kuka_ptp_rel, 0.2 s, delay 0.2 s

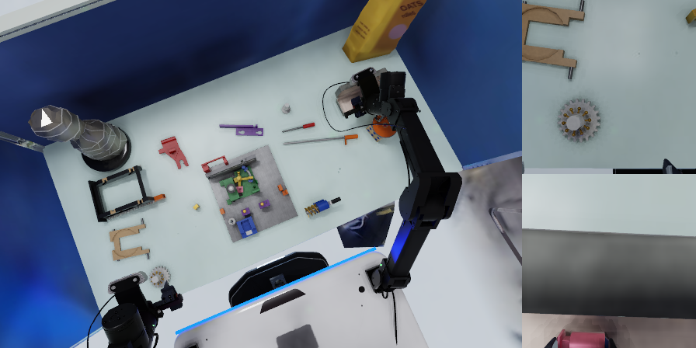R joints -20 132 102 -34 -11 -20, 520 -465 23, 47 2 -88, 3 -100 0, 28. L joints -9 56 61 -66 -4 -9, 230 272 194, 47 -1 -88, -2 -100 0, 79. Camera 284 -35 968, 14 -6 -99, -37 -93 0

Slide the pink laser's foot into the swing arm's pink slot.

R: PTP_REL {A1 0.81, A2 -3.00, A3 -0.28, A4 -2.34, A5 0.71, A6 1.95}
R: GRIP(0.0)
L: GRIP(78.7)
